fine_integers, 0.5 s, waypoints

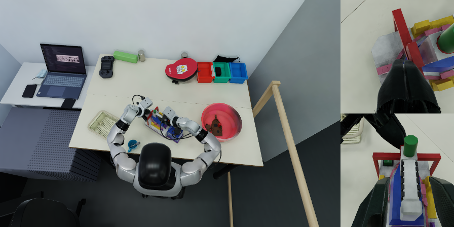R 334 15 173, 45 76 -47, 86 -50 3, 38. L 376 95 139, 43 -47 -77, -74 -67 0, 0. Camera -127 -45 1083, 47 1 -88, 6 -100 2
33420,1542,17290,-20192,-11827,-12281,3813,37570,9454,13907,24847,-11102,8974,0

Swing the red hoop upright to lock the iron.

33436,1548,17298,-20194,-11827,-12282,3952,37542,9092,14021,24772,-11078,8974,0
